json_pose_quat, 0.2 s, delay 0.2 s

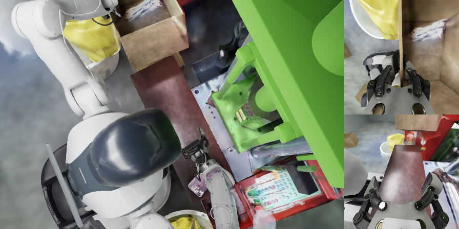R 263 5 244, -14 96 -26, 99 14 0, 120. L 186 607 350, 4 28 -96, 100 -5 3, 5. Camera 149 -91 1691, 7 14 -99, 90 -43 0
{"right": {"position": [0.263, 0.005, 0.244], "rotation": [0.459, -0.520, -0.600, -0.399], "gripper": 0.120}, "left": {"position": [0.186, 0.607, 0.350], "rotation": [0.089, -0.715, -0.684, -0.115], "gripper": 0.005}}

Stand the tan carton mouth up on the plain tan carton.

{"right": {"position": [0.263, 0.005, 0.243], "gripper": 0.121}, "left": {"position": [0.189, 0.616, 0.333], "rotation": [0.152, -0.700, -0.675, -0.175], "gripper": 0.000}}
